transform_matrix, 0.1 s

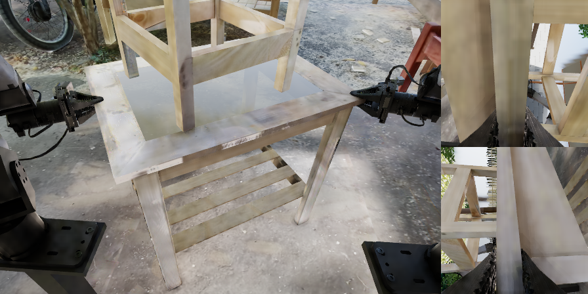R 484 -325 -6, 42 90 -13, -3 -13 -99, 22. L 394 362 -10, 55 -83 -7, 4 -6 100, 19. Camera -185 12 388, 74 4 -67, 7 -100 2
right matrix: 0.907 -0.032 0.419 0.484 -0.420 -0.134 0.898 -0.325 0.028 -0.991 -0.134 -0.006; gripper: 0.022
left matrix: 0.835 0.040 0.549 0.394 0.550 -0.056 -0.833 0.362 -0.003 0.998 -0.069 -0.010; gripper: 0.019

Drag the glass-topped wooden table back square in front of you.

right matrix: 0.896 -0.053 0.440 0.461 -0.443 -0.099 0.891 -0.331 -0.004 -0.994 -0.112 0.001; gripper: 0.009
left matrix: 0.833 0.066 0.549 0.403 0.553 -0.094 -0.828 0.362 -0.003 0.993 -0.115 -0.010; gripper: 0.008
